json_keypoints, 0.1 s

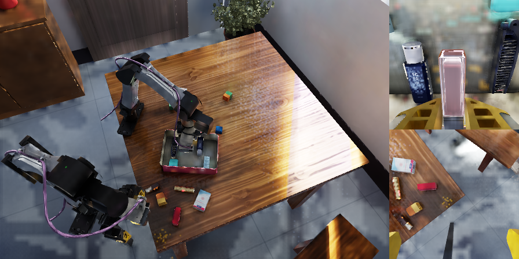R 273 -277 311, 46 0 -89, -1 -100 -1, 93. L 319 146 78, -1 1 -100, -99 -15 1, 16. Camera 495 -430 1084, -14 53 -84, 97 24 -1
{"right": {"points": [218.7, -277.7, 417.3, 274.2, -220.8, 311.1, 272.8, -333.8, 309.9]}, "left": {"points": [320.7, 144.0, 198.1, 301.3, 142.9, 78.3, 337.4, 148.3, 77.9]}}

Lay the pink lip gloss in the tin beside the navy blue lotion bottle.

{"right": {"points": [218.5, -277.7, 417.5, 274.1, -220.8, 311.3, 272.6, -333.7, 310.1]}, "left": {"points": [324.1, 153.5, 169.9, 311.2, 142.8, 50.0, 342.4, 147.8, 50.4]}}
